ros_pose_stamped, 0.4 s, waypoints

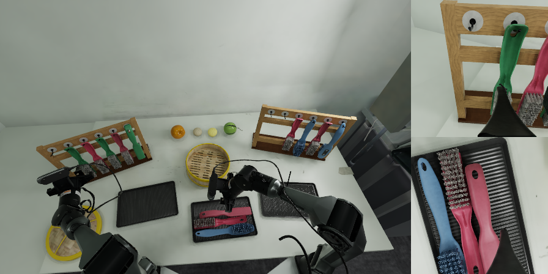R 243 5 135, 11 28 -95, 98 -17 6, 38. L 329 563 258, 87 40 -29, 41 -91 -1, 39. Camera -71 74 926, 62 -2 -79, -6 -100 -2
right_pose: {position: {x: 0.2427, y: 0.0053, z: 0.1348}, orientation: {x: -0.753, y: -0.640, z: -0.134, w: 0.073}}
right_gripper: {position: 0.0383}
left_pose: {position: {x: 0.3294, y: 0.5629, z: 0.2585}, orientation: {x: -0.785, y: -0.169, z: -0.581, w: 0.129}}
left_gripper: {position: 0.0385}

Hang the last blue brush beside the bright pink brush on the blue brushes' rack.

right_pose: {position: {x: 0.2138, y: 0.0558, z: 0.0637}, orientation: {x: -0.699, y: -0.713, z: -0.038, w: 0.026}}
right_gripper: {position: 0.0389}
left_pose: {position: {x: 0.3294, y: 0.5629, z: 0.2585}, orientation: {x: -0.785, y: -0.168, z: -0.582, w: 0.129}}
left_gripper: {position: 0.0386}
